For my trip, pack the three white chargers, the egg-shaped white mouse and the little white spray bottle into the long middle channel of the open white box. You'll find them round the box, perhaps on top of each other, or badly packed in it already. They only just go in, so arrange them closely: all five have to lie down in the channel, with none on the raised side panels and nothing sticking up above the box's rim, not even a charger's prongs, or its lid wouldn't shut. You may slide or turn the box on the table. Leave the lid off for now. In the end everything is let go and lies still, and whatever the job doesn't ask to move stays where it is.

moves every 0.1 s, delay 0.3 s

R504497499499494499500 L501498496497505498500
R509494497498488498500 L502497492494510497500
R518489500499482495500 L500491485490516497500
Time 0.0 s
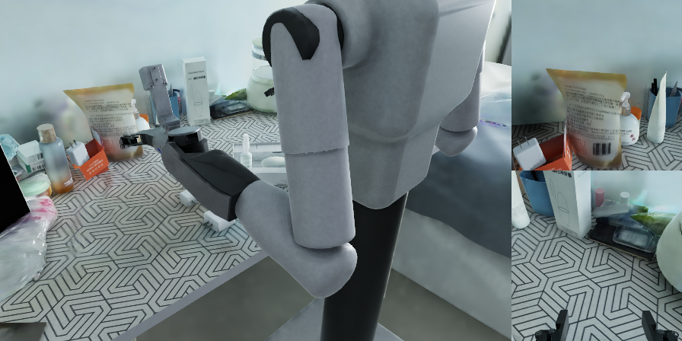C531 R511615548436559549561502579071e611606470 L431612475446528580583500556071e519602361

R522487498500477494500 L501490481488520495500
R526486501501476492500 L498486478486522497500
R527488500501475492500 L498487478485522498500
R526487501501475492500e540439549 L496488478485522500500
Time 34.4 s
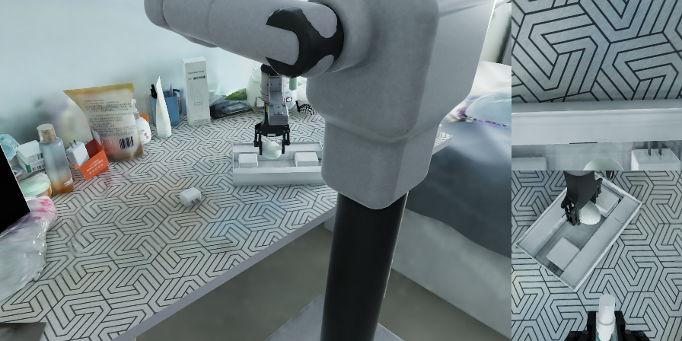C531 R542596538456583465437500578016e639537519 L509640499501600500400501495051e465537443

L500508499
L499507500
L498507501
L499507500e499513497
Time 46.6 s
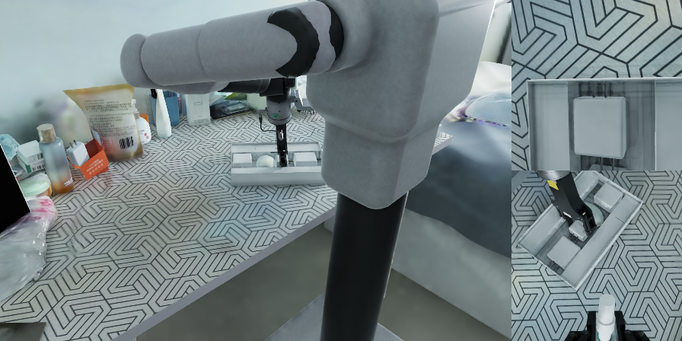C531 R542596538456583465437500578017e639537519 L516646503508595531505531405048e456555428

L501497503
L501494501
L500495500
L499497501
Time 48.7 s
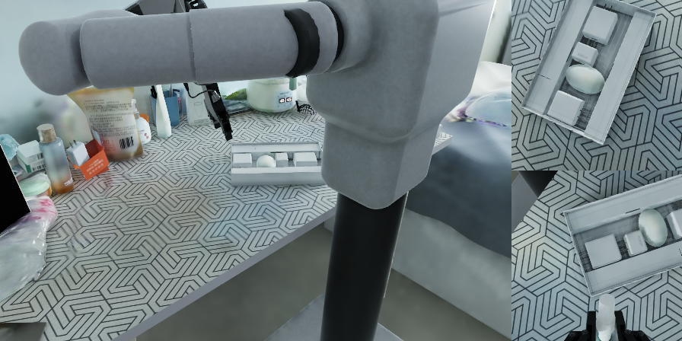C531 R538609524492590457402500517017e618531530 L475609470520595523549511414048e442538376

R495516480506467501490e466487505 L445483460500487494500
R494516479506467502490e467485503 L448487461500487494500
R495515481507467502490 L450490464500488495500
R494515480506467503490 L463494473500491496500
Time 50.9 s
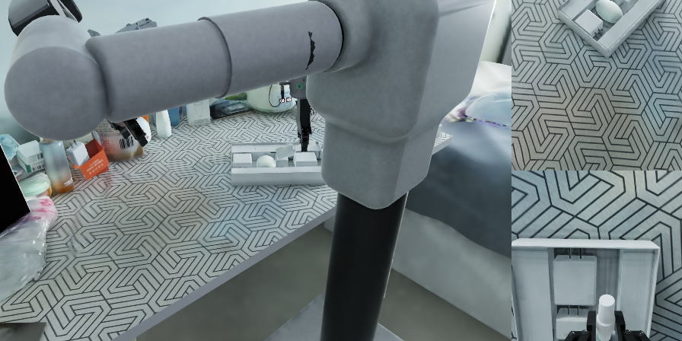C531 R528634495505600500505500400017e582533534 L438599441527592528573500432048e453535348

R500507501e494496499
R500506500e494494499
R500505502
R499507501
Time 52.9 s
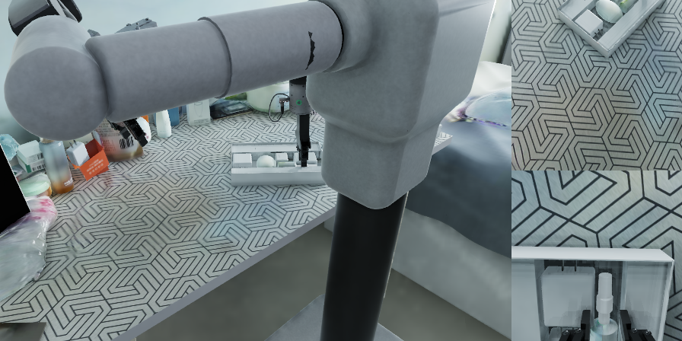C531 R528644494505600500505500400027e577533534 L438599441527592528573500432048e453535348

R501490501500503499500
R501480502500506499500
R499476505500517497500
R499478508500528495500
R499482512501532494500
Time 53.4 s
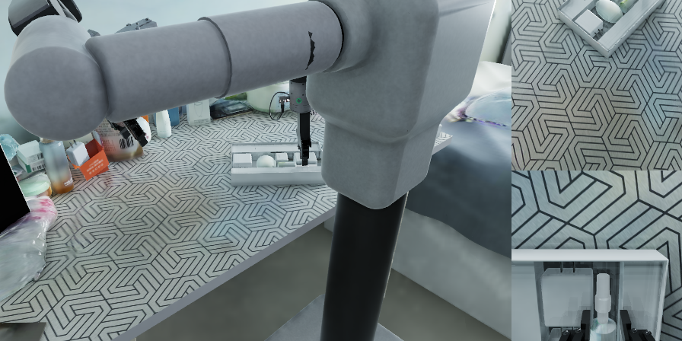C531 R529640494507600499501499400027e577531533 L438599441527592528573500432048e453535348

R500484512500533494500
R500485512498533494540e511493501
R500486512497533494540e516496502
R500485512496534495531
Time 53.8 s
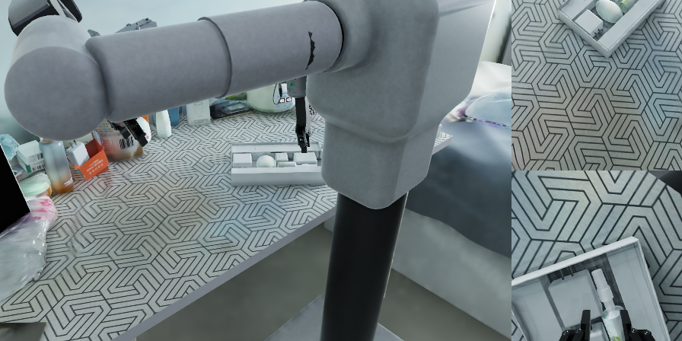C531 R530633496515599492458499409027e579525533 L438599441527592528573500432048e453535348

R500484513496534496512
R502484515495534497500
R503484515495534497500
R504483517494534497500
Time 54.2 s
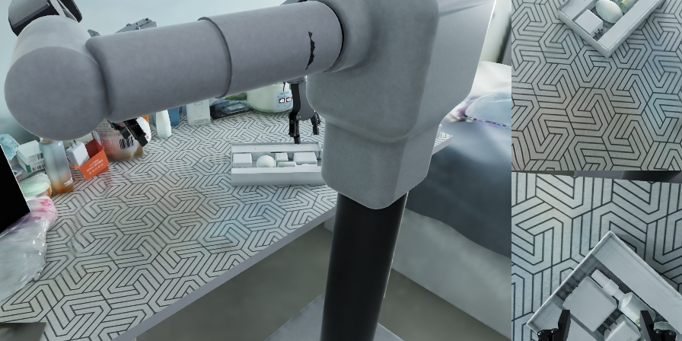C531 R531626499516596478420500440069e586522534 L438599441527592528573500432048e453535348

R503481518494534498500
R504480521494535500500
R505478521493535501500
R507476523493534502500
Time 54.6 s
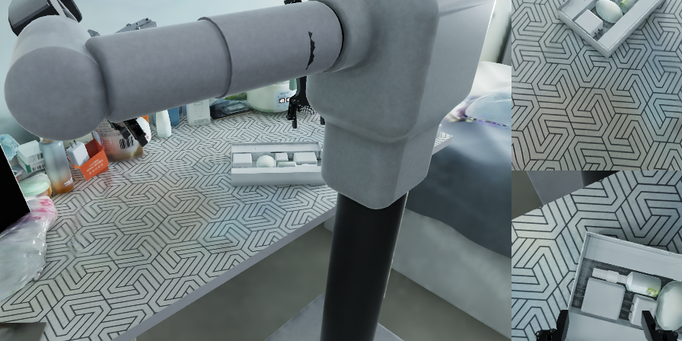C531 R532619504506593464401501485070e600522533 L438599441527592528573500432048e453535348

R507475526493534502500
R508472532493534503500
R510469537494535504500
R513469546495532505500e545522476
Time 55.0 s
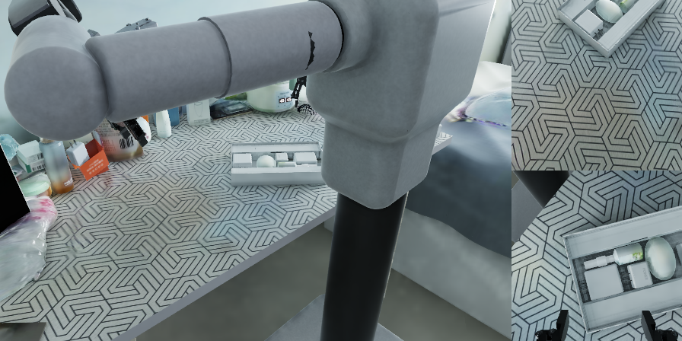C531 R535610513485589456406501534070e619525529 L438599441527592528573500432048e453535348

R515470551496528506500
R512481544498520504500
R509491532499512502500
R504496516499505501500
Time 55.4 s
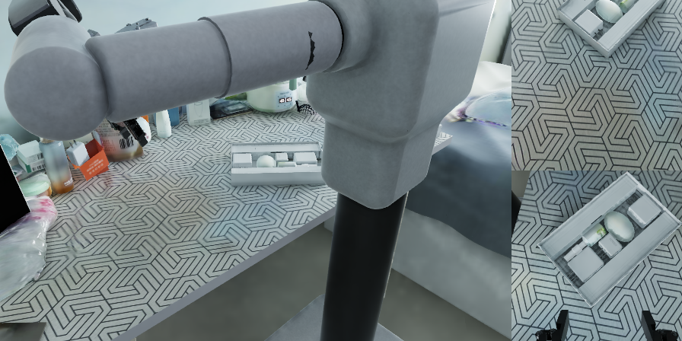C531 R540598532460583462432500573070e635531521 L438599441527592528573500432048e453535348

R501498506
hold
hold
hold
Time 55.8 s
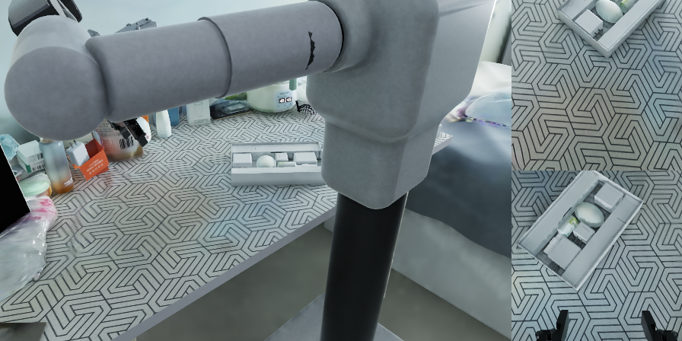C531 R542596538456583464438501578070e639533519 L438599441527592528573500432048e453535348

hold
hold
hold
hold
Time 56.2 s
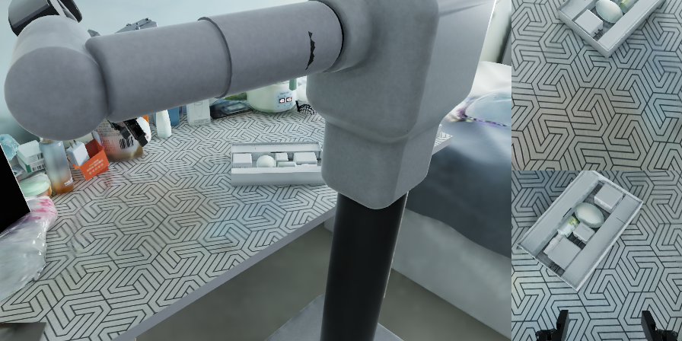C531 R542596538456583464438501578070e639533519 L438599441527592528573500432048e453535348

hold
hold
hold
hold
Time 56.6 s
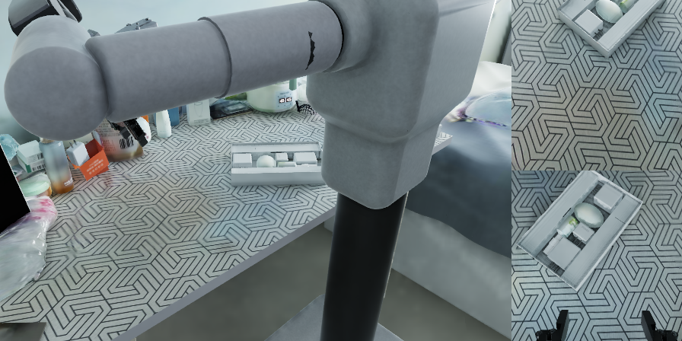C531 R542596538456582464438500578070e639533519 L438599441527592528573500432048e453535348

hold
hold
hold
hold
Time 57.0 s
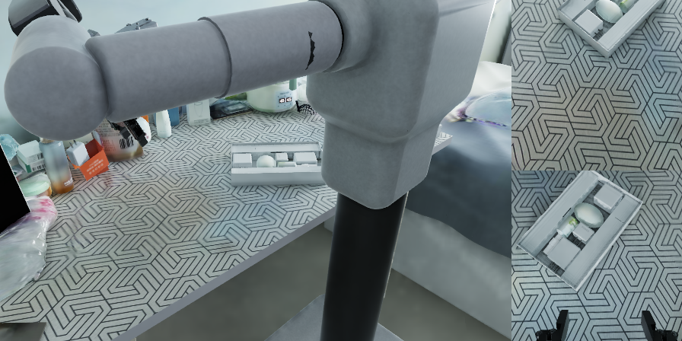C531 R542596538456582464438500578070e639533519 L438599441527592528573500432048e453535348

done
